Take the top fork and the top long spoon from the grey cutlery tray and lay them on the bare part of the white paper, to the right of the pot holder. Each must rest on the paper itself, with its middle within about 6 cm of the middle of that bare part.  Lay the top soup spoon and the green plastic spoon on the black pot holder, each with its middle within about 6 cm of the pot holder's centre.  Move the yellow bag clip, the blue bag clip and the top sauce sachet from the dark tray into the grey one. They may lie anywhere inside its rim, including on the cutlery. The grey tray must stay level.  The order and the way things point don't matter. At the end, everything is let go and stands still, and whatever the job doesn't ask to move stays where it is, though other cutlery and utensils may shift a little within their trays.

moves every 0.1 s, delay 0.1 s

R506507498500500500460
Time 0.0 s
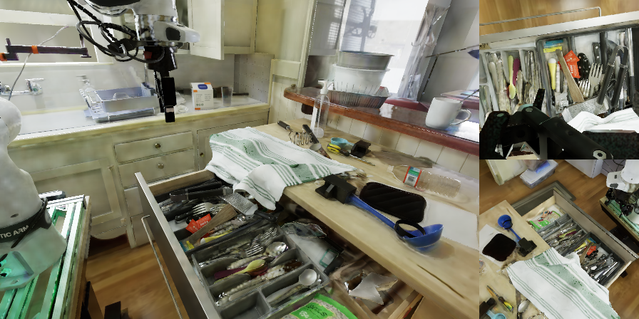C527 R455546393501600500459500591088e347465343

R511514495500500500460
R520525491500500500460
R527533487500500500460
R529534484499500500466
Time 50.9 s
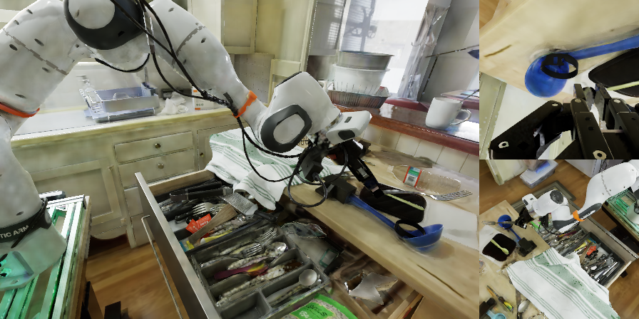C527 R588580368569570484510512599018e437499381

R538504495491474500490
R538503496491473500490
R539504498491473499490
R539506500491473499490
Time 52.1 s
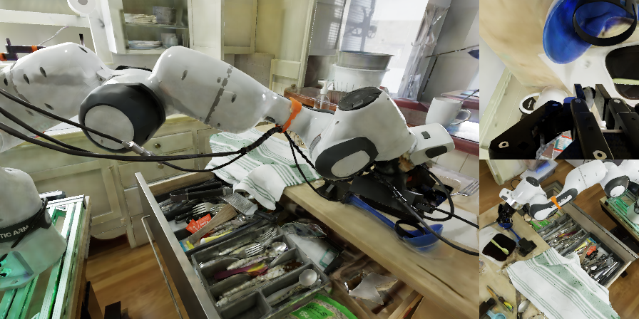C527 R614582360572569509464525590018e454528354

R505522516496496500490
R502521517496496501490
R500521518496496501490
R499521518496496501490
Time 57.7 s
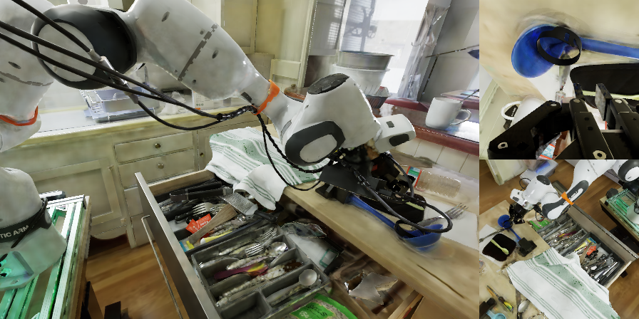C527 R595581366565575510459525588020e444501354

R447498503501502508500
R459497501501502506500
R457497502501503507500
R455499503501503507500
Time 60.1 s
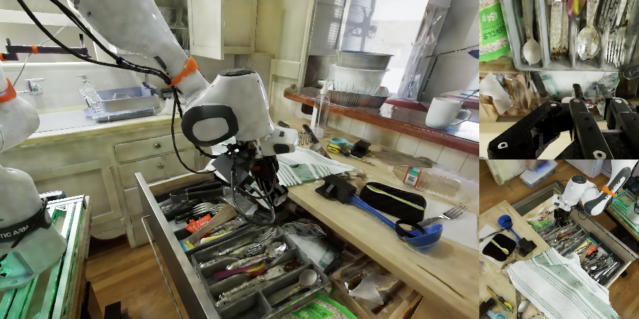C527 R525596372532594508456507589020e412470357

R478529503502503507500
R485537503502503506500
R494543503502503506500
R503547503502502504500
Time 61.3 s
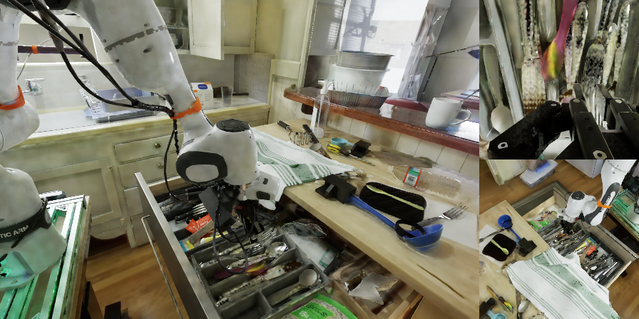C527 R512626373518598509457500590020e425479358

R520519501
R520515501
R519513501
R519513500
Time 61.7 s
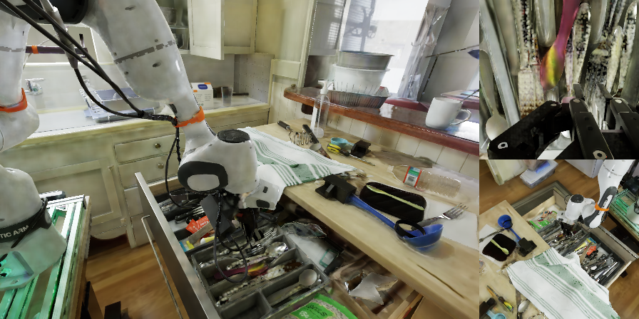C527 R512631373518598509457500590020e429482358

R518514500
R518515500
R518514500
R518511500
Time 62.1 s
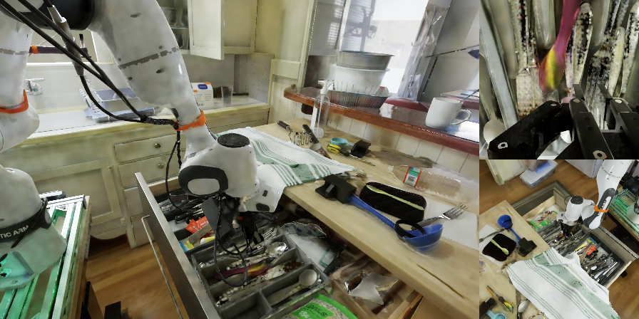C527 R512633373518598509457500590020e431484358

R518508500
R518505500
R518504500
R515504500
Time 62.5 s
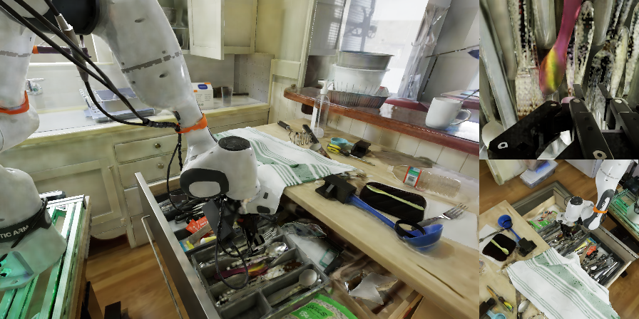C527 R514635373519598509457500590020e432485358

R511504499
R505503499
R502502499
hold
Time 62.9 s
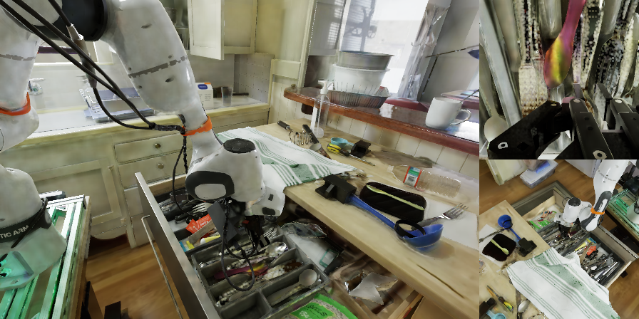C527 R517636373520598509458500591020e434487358

R499498499
R498498500
R498498500
R498498500
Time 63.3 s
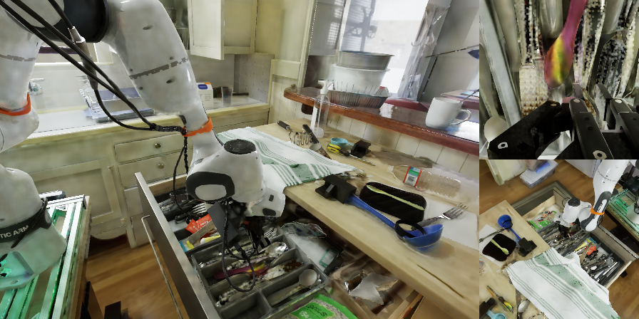C527 R517636373520598509458500591020e434488358

R498498500
R498498500
R498498500
R498498500
R498504500
R498510500
R498510500
R499514500
R499516500
R500516500
R501515500
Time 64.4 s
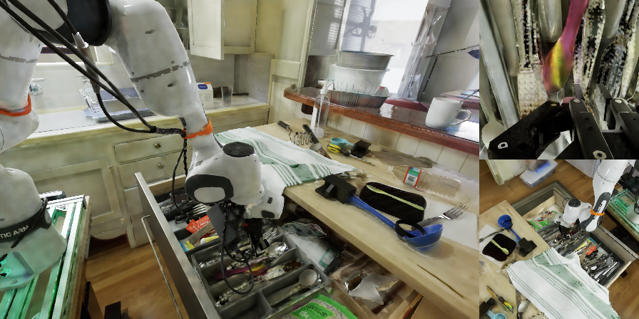C527 R517638373520598509458500591020e435489358

R502513500
R503511500
R504511501
R504511501
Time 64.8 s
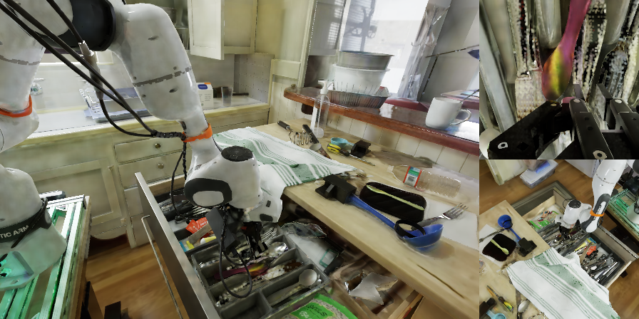C527 R516641373520598509458500591020e436490358

R505511501
R505512501
R505512501
R505510501
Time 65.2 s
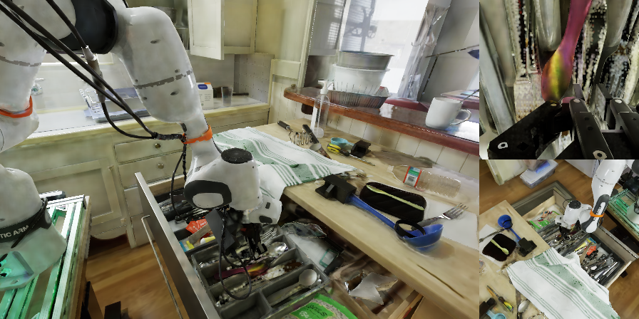C527 R516642373520598509458500591020e437491358

R505509501
R505507501
R505506501
R505506501
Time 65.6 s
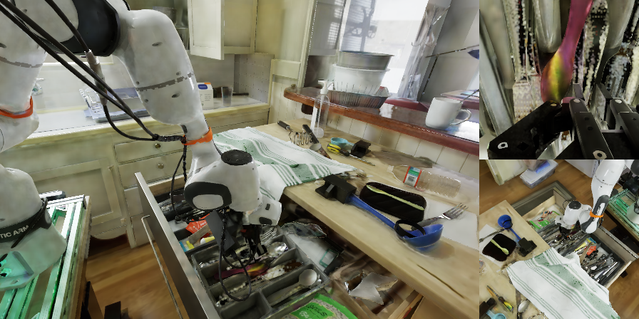C527 R516643373520598509458500591020e438492358

R504506501
R503505500
R502503500
R501502500
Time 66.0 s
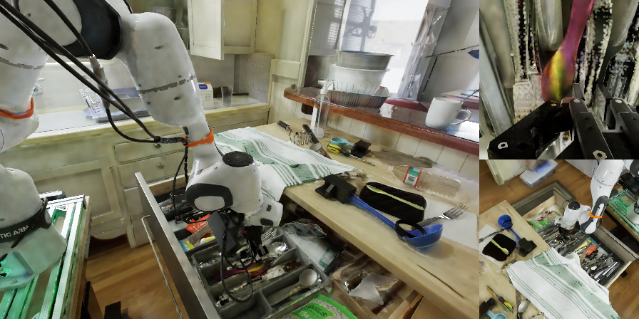C527 R517644373520598509458501591020e438493359

R501502500
R501502500
R501502500
R501502500
R501502500
R501502500
R501502500
R501502500
R501502500501500501480
R501502500501500501480
R501502500501500501483
R500502496500501501491
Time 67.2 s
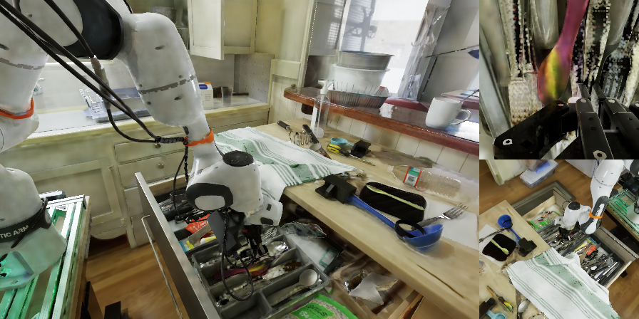C527 R517644374520598509457500590010e438493359

R499501496500501501491
R499501496500501501491
R499501496
R499501496
R499501496
R499501496
R499497496
R499492496
R500485497
R501477497
R502465498
R501454499
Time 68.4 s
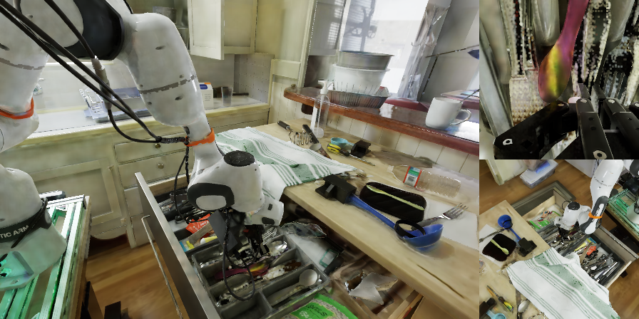C527 R518643374520598509457500590010e438493359

R497459499
R492467500
R489477499
R486485499
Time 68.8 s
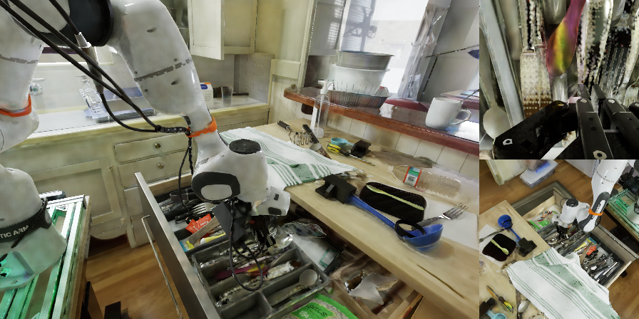C527 R521636374521597509457500590010e435489358

R486488498
R486488498
R488487499
R492487499
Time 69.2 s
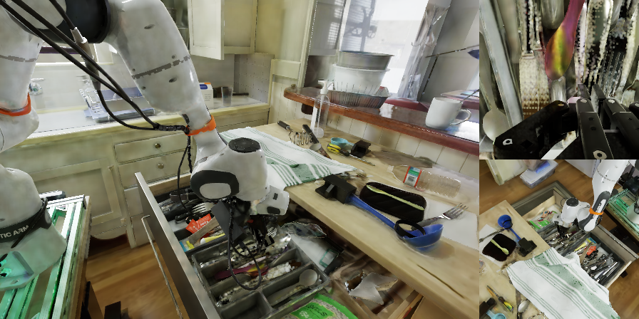C527 R519635374520598509457500590010e434488358

R495490500
R498495500
hold
R502503501
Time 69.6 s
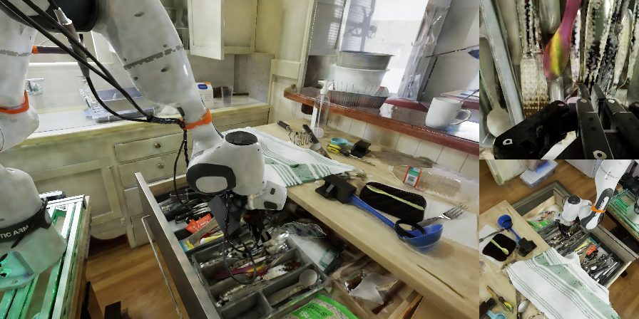C527 R517631374519598509458500591010e432485358

R502504501
R503504501
R503503501
R503503501
R503503501
R503503501
R503503501
R504502501
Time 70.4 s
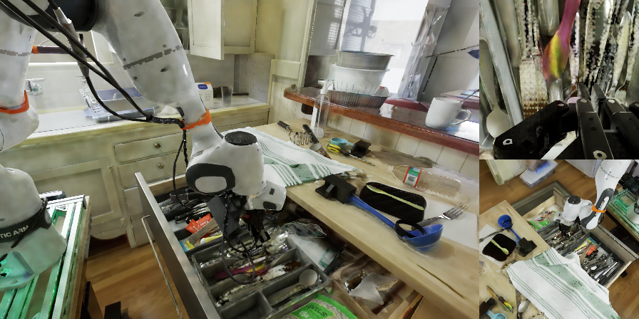C527 R517632374519598509458500591010e431485358

R504501500
R504500500
R503500500
hold
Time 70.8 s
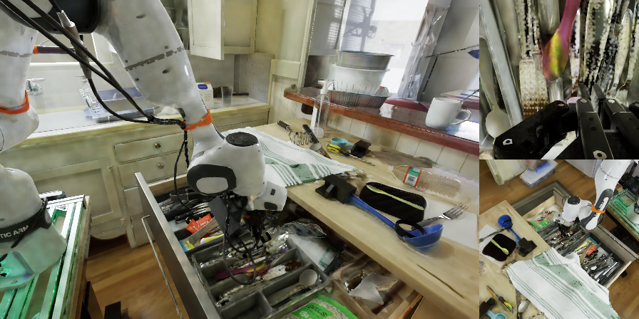C527 R518632374519598509458500591010e432485358

hold
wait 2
R502491497500504499491
R504482494500508499491
R508467490500515500491
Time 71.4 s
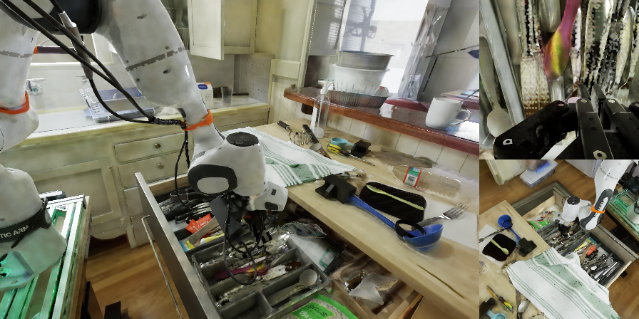C527 R518632373519598509460500592010e432485359

R510453487500520500491
R509443486500523501491
R508438486501524501491
R505438486501525501491
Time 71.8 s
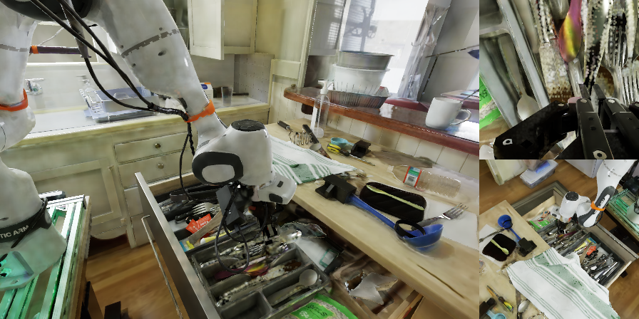C527 R524622370522597504478501598010e428482361

R504441485501525502491
R506446486500525502491
R509451486500524502491
R519458489499520502491
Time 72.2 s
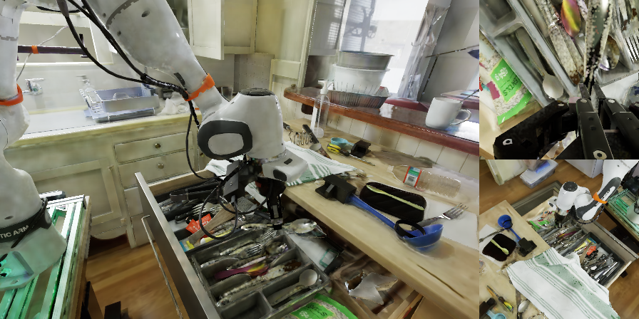C527 R528605366523597500505499600010e420476363

R527464491499515502491
R535475495498509502491
R542485498498504503491
R546494499497502503491
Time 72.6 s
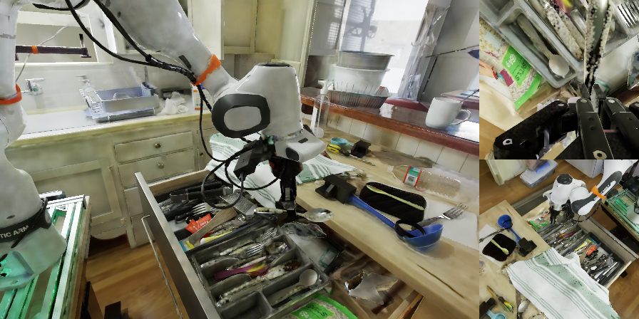C527 R536593366523597498520497598010e419475364

R550501501497501503491
R553504501497501502491
R554504501
R540504498
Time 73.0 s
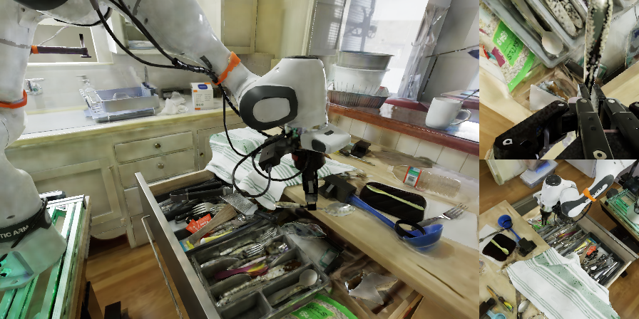C527 R549591368523597496520499598010e427482366

R540505499
R539506501
R538505502
R533511503
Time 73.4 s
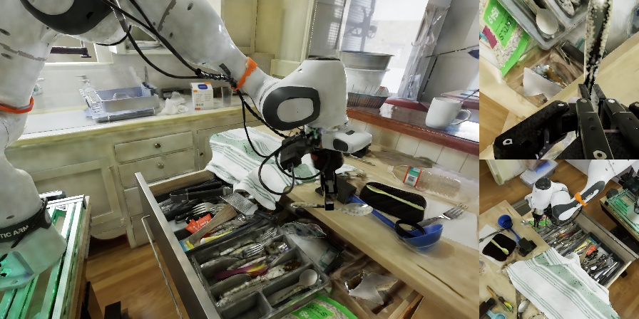C527 R560592369523597494520501598010e434489368

R527516503
R521518503
R516517502502501502491
R511512499502501502491
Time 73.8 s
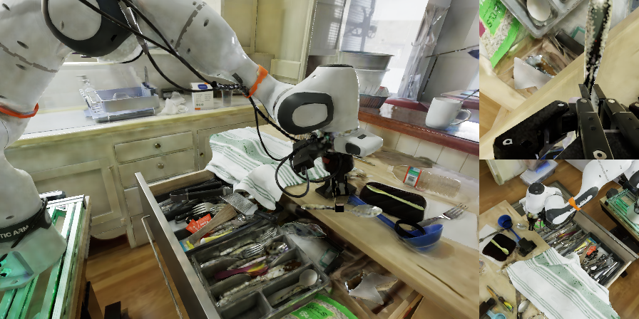C527 R567595372523597494520501598010e440497369

R508509498502501502491
R506508496502501502491
R505508497502501502491
R503507497502501502491
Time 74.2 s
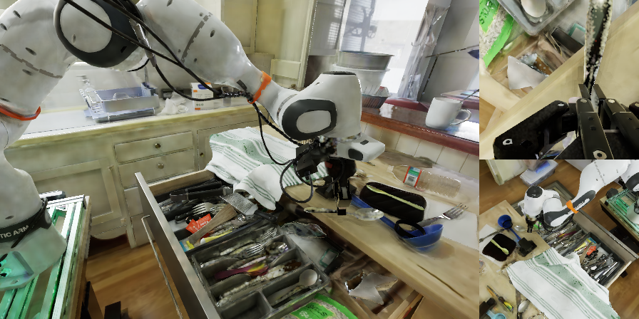C527 R570598372523597494520501598010e442501369

R502508496
R501509496
R501508495
R501506495
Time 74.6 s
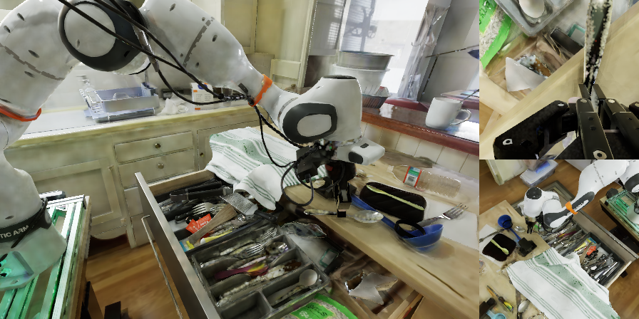C527 R570600373523597494520501598010e443502369

R502504495
R502502496
R502501496
R502501496502501501529
